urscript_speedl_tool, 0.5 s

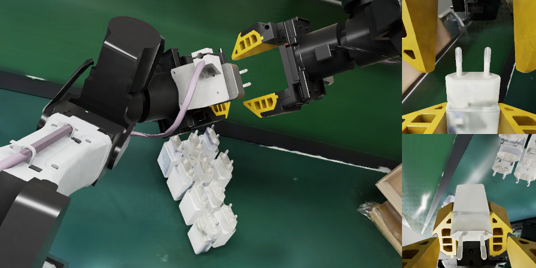R 197 475 441, -62 77 13, 36 43 -83, 55. L 168 514 450, 84 21 50, 37 44 -82, 34. Camera 704, 22 79 57, 96 -27 0

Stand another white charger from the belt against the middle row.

speedl(in_tool([-0.001, 0.000, 0.001, 0.01, -0.02, -0.01]), a=5) # right
rq_move(255) # right
speedl(in_tool([0.000, 0.001, 0.000, 0.00, 0.00, 0.00]), a=5) # left
rq_move(113) # left
